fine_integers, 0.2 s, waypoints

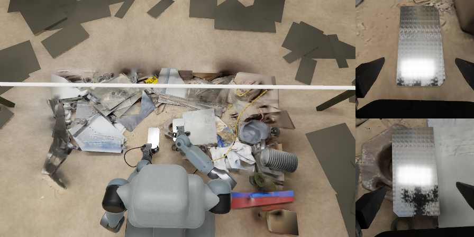R 433 -55 123, 45 4 -89, 8 -100 -1, 101. L 341 182 57, 66 -2 -76, -2 -100 0, 101. Camera 62 -46 1572, 32 1 -95, 1 -100 -1
43305,-5504,12275,-30251,-1113,-7296,10140,34084,18216,5750,29328,-275,10950,10140

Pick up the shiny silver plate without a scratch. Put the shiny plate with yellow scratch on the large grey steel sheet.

44517,-4837,11167,-30399,-1169,-7049,10140,34030,18005,4197,29391,-128,10818,10140
